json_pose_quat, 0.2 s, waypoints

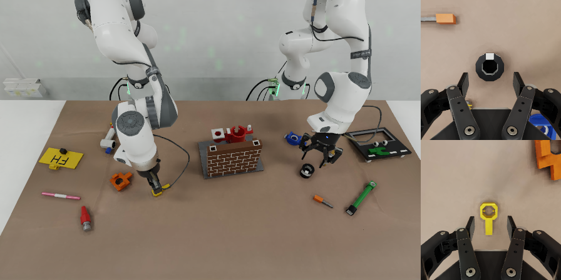R 643 -237 60, 0 -1 -100, -88 -48 1, 53. L 553 351 75, 21 -14 -97, -54 -84 0, 65. Camera 1058 -40 876, -60 1 -80, 0 100 1
{"right": {"position": [0.643, -0.237, 0.060], "rotation": [0.005, 0.861, -0.508, 0.002], "gripper": 0.053}, "left": {"position": [0.553, 0.351, 0.075], "rotation": [0.037, 0.951, -0.281, 0.123], "gripper": 0.065}}

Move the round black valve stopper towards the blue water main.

{"right": {"rotation": [0.005, 0.861, -0.508, 0.003]}, "left": {"position": [0.552, 0.351, 0.074], "rotation": [0.037, 0.951, -0.281, 0.122], "gripper": 0.066}}
